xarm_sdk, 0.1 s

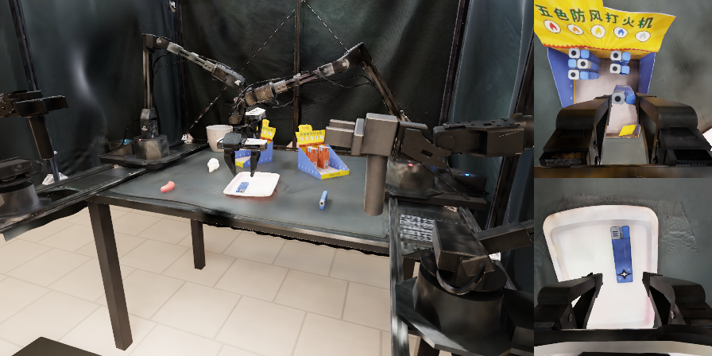R -124 16 53, 0 0 -100, -11 99 0, 46. L 182 99 108, 28 -19 -94, -49 -87 3, 24. Camera -979 -378 350, 89 33 -32, 35 -94 0
right.set_servo_cartesian([-124.3, 16.0, 52.7, 180.0, 0.0, -173.5])
right.set_gripper_position(642)
left.set_servo_cartesian([182.0, 99.4, 108.4, 178.3, -19.7, -28.6])
left.set_gripper_position(330)

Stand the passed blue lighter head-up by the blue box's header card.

right.set_servo_cartesian([-130.4, 12.5, 48.7, 180.3, -0.1, -170.0])
right.set_gripper_position(658)
left.set_servo_cartesian([191.8, 100.6, 100.5, 178.8, -19.8, -28.3])
left.set_gripper_position(0)
